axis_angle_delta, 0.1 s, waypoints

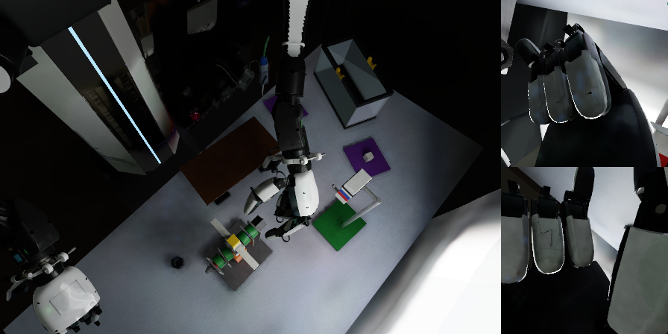R 326 -344 129, 0 10 -99, -100 4 1, 46, tips 39 103 69, 40 33 75, 23 74 8, 39 72 -5, 53 72 -17. L 450 57 171, 4 -100 -6, 94 6 -35, 52, tips 28 -111 74, 30 -33 77, 19 -74 9, 32 -73 -5, 47 -73 -20. Camera 541 -50 857, -27 23 -93, 65 76 0

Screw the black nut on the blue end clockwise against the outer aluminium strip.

right position: 0.0 0.1 0.0; rotation: -0.97 -0.16 0.20 0.1; gripper: 5.0; thumb: 0.0 0.0 0.0; index: 0.0 0.1 0.0
left position: 0.2 -0.1 0.0; rotation: 0.18 -0.92 0.36 0.7; gripper: 3.1; thumb: 0.0 0.2 0.0; index: 0.0 -0.2 0.0
